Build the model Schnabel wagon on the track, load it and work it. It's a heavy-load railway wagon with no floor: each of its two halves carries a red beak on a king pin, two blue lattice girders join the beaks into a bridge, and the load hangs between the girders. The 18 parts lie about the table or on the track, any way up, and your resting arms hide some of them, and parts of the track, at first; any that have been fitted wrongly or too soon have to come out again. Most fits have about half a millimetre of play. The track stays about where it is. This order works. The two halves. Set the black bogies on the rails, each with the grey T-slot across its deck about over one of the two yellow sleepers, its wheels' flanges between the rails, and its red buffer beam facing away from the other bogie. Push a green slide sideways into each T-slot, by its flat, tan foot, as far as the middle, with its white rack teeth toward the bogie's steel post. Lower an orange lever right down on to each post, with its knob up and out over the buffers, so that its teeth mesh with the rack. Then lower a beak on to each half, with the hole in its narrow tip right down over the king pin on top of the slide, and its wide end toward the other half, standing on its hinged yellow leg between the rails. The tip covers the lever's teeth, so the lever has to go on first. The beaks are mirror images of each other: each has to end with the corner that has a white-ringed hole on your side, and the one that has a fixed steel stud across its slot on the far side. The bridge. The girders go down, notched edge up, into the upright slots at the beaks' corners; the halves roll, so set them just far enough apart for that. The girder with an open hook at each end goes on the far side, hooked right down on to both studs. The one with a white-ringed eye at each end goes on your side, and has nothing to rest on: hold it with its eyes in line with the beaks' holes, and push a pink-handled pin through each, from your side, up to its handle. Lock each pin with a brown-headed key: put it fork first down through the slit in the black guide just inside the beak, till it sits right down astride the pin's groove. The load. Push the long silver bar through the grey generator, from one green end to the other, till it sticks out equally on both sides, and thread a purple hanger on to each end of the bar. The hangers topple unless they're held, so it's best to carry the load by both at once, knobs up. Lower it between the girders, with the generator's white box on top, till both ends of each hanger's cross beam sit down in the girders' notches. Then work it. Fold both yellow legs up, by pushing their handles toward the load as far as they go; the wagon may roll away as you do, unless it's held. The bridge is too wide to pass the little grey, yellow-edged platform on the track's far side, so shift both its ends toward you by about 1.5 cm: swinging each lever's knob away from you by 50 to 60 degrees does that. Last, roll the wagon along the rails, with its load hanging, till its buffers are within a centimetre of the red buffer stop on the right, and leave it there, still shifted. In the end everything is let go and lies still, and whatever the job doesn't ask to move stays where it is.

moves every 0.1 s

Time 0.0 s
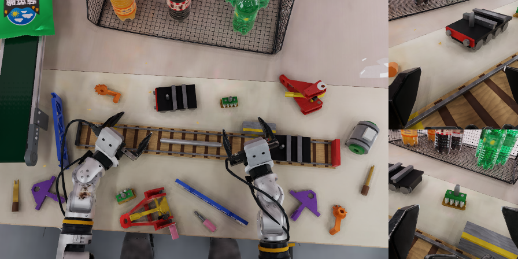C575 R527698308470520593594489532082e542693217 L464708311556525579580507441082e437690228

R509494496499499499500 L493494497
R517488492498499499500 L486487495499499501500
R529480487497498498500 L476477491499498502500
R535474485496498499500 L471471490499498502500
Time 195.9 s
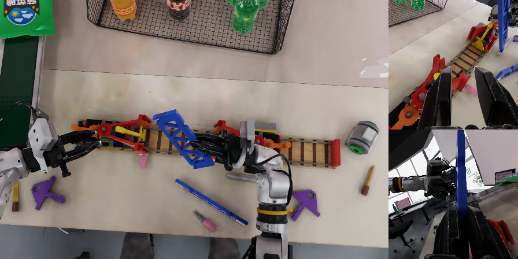C575 R496672292406471518506539592008e539689236 L449674293584532544551482416021e410644229

L471487503507486509500
L480489503506490506500
L485491502505492504500
L492496502502495501500
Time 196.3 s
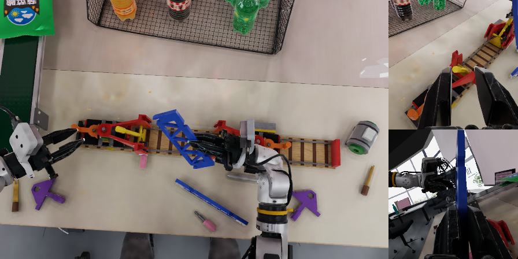C575 R496672292406471518506539592008e539689236 L442670294576536555561492421021e411636226

L494499501500497500500
L497501501
L497502501
L496502501
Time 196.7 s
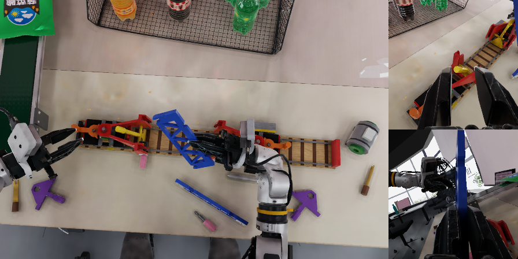C575 R496672292406471518506539592008e539689236 L442670294575535556562492422021e411635225

L496502501
L497501501
hold
hold
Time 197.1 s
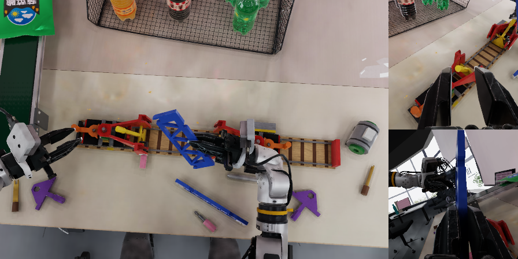C575 R496672292406471518506539592008e539689237 L441670294575535556562492422021e411635225

R492494501501497496493
R484489502502494491493
R475485503504491484493
R470485504504489480493
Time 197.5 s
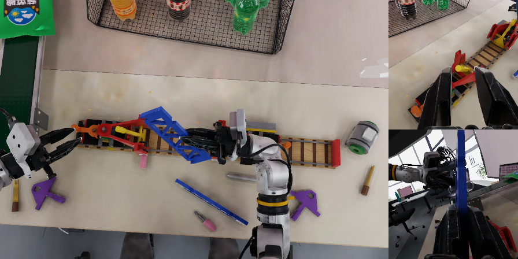C575 R492668293403479512504536593008e540686241 L441670294575535556563492422021e411635225

R470491505505489474493
R472497507506490471493
R481510511507492468493
R488518513508494467493
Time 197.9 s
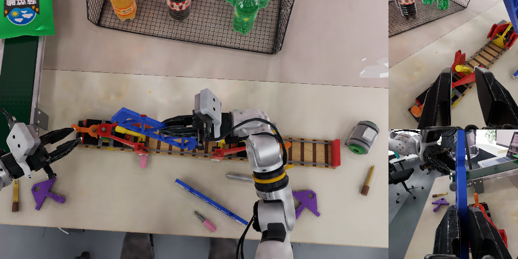C575 R481665296401516496500525597008e540673256 L441670294575535556563492422021e411635225

R499528518510496467493
R506534522511498467493
R512538524511500470493
R516538524511501473493
